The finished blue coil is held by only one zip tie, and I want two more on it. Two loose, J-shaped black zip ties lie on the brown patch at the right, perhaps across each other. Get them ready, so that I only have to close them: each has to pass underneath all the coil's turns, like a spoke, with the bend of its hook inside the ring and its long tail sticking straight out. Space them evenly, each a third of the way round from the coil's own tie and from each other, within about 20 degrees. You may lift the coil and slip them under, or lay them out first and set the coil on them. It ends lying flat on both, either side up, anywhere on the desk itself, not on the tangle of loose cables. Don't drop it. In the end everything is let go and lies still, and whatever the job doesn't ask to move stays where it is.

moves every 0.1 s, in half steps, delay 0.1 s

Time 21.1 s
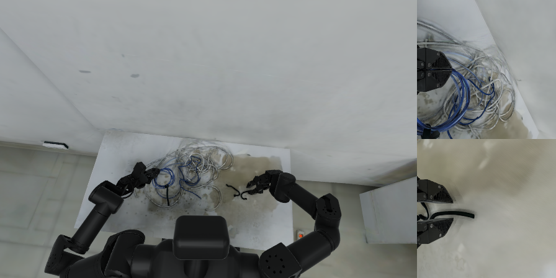C566 R564838317466594492520499402027e612722262 L439807337553568550569499427004e376745229

R538418504e528448475 L634504493500548503497
R583432513e528454469 L639502492500550503497
R616454512 L637502496500548503497e549540595
R633472509 L643502493500546503497e565544593
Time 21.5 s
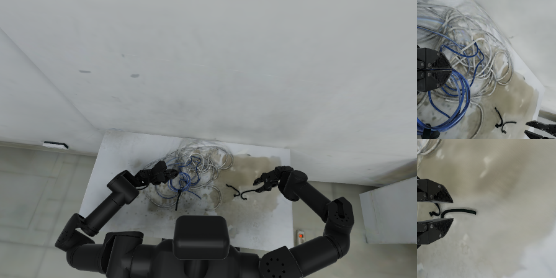C566 R575824318465594492521500402027e616716258 L465809334565570528540499408004e380749247

R624474512 L644502495501546501497
R607478512 L643506493500540503497
R593480509 L640512493501534504497
R574486506 L640518488501528504497
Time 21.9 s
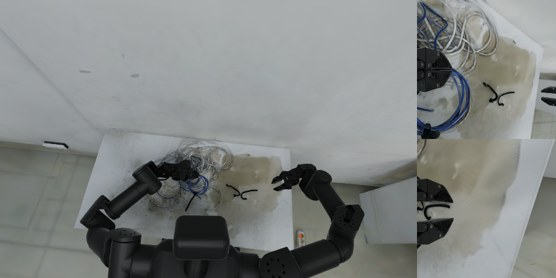C566 R598819320466594492521500402027e618714255 L493812332569572507511499401004e395756265

R557490506 L636526486501522507497
R535494504 L630530483500516508497
R523496503 L626530485501512507497e612520536
R510498501 L608526489500508506497e600516524
